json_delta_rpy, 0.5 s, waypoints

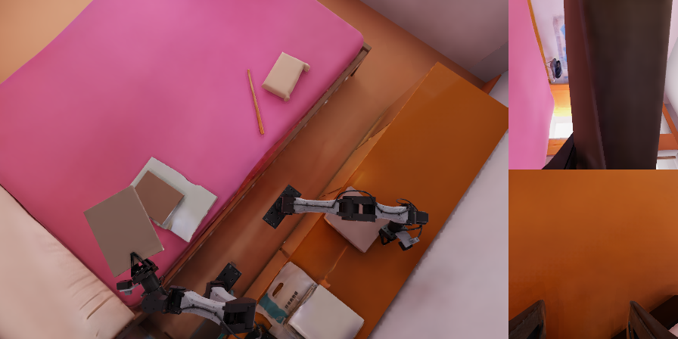R -483 -411 374, -41 50 -77, 47 83 29, 55. L 326 274 653, 94 -32 4, -4 2 100, 21. Camera 56 -87 1728, 12 -15 -98, -79 -62 0

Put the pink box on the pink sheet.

{"right": {"position": {"x": 16.8, "y": 0.2, "z": -30.9}, "rotation": {"roll": -1.3, "pitch": -5.5, "yaw": 1.5}, "grip": 0.55}, "left": {"position": {"x": 0.1, "y": 0.0, "z": 0.0}, "rotation": {"roll": 0.0, "pitch": -0.1, "yaw": 0.0}, "grip": 0.00}}
